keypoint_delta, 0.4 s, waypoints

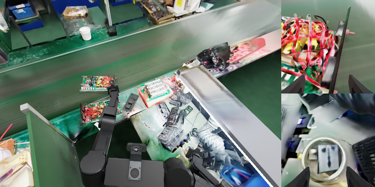R 418 1137 255, 28 81 51, 87 1 -49, 47. L -237 1165 858, -23 47 85, 96 0 26, 56. Camera 1227, 2 83 56, 100 -3 0

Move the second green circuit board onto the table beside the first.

R500500500496500502504500498 L500498501496500498505500502
